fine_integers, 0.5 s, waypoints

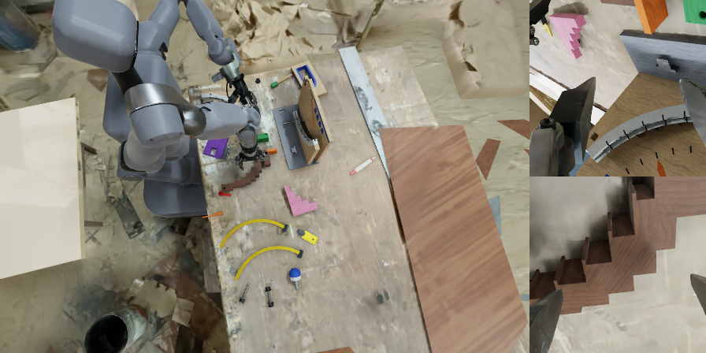R 356 -192 87, 2 -26 -97, 100 6 0, 83. L 396 8 164, 41 -68 -60, 32 73 -61, 54. Camera 379 -507 1088, 3 26 -96, 100 -8 1
35573,-19226,8672,20128,21419,-2602,8253,39570,833,16430,1940,24168,-9804,5393

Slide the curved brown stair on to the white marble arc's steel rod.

35320,-20947,2706,20175,21433,-2735,8336,39567,833,16425,1942,24189,-9805,5450
